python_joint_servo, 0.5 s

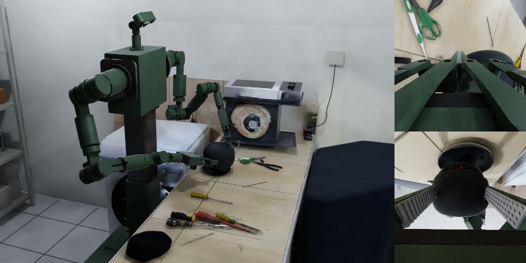R joints 117 -68 10 93 8 -9 25, 373 27 89, 35 87 -35, -93 38 0, 85. L joints -92 -102 130 -124 7 104 -56, 436 181 101, 37 -33 -87, 27 -86 44, 0. Camera 951 -1736 920, -32 88 -34, 94 35 0
right.servo_j([2.048, -1.183, 0.178, 1.623, 0.135, -0.164, 0.437])
right.gripper.move(0.085)
left.servo_j([-1.613, -1.788, 2.266, -2.161, 0.117, 1.816, -0.975])
left.gripper.move(0.000)

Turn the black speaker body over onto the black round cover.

right.servo_j([2.030, -1.180, 0.185, 1.636, 0.121, -0.167, 0.432])
left.servo_j([-1.599, -1.791, 2.283, -2.174, 0.126, 1.817, -0.978])
